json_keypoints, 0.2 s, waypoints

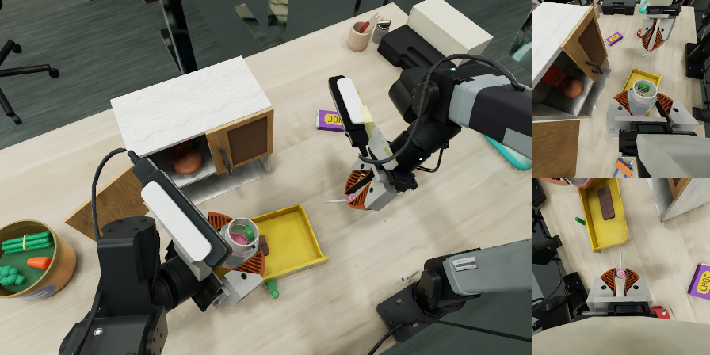R 215 -212 85, 1 52 -86, 91 -36 -21, 25. L 223 27 127, 24 -76 -61, -97 -25 -8, 63. Camera 66 58 659, 41 -21 -89, -46 -89 0
{"right": {"points": [214.5, -273.7, 188.0, 195.1, -203.6, 90.0, 235.6, -219.8, 80.5]}, "left": {"points": [194.4, 118.0, 200.5, 183.2, 17.1, 124.2, 263.4, 37.5, 130.5]}}

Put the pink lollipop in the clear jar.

{"right": {"points": [223.3, -240.1, 215.6, 209.5, -159.7, 126.2, 227.6, -179.5, 110.9]}, "left": {"points": [194.3, 117.9, 200.5, 190.4, 18.9, 124.8, 255.8, 35.5, 129.9]}}
